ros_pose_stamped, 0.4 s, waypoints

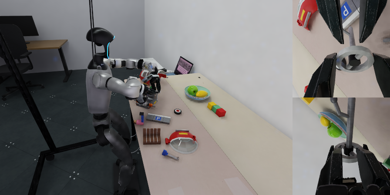R 298 -80 127, 88 13 -46, -42 67 -61, 17. L 323 -64 123, 0 -69 -73, -35 68 -64, 42. Camera 69 -845 587, 20 83 -53, 97 -23 0
right_pose: {position: {x: 0.2979, y: -0.0804, z: 0.1269}, orientation: {x: -0.377, y: 0.766, z: -0.157, w: 0.496}}
right_gripper: {position: 0.0171}
left_pose: {position: {x: 0.3231, y: -0.0644, z: 0.1231}, orientation: {x: 0.167, y: -0.914, z: 0.365, w: 0.065}}
left_gripper: {position: 0.0416}

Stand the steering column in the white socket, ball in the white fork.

right_pose: {position: {x: 0.2864, y: -0.0822, z: 0.1309}, orientation: {x: -0.378, y: 0.767, z: -0.161, w: 0.492}}
right_gripper: {position: 0.0175}
left_pose: {position: {x: 0.3232, y: -0.0646, z: 0.1238}, orientation: {x: 0.166, y: -0.914, z: 0.365, w: 0.065}}
left_gripper: {position: 0.0000}
